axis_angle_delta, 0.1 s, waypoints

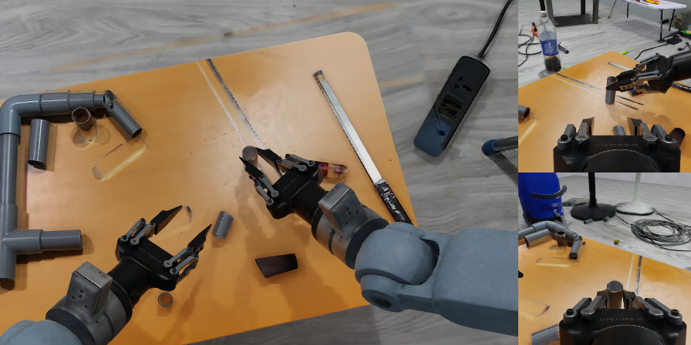R 458 11 57, 65 57 -50, 66 -75 1, 22. L 359 93 91, 65 -52 -55, -59 -81 6, 48. Camera 130 11 1084, 28 -1 -96, -4 -100 0

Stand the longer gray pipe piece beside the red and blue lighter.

right position: -0.1 0.1 -0.1; rotation: 0.68 -0.12 0.73 0.3; gripper: 0.0
left position: -1.2 0.6 0.1; rotation: 0.59 0.77 0.23 4.8; gripper: 4.8
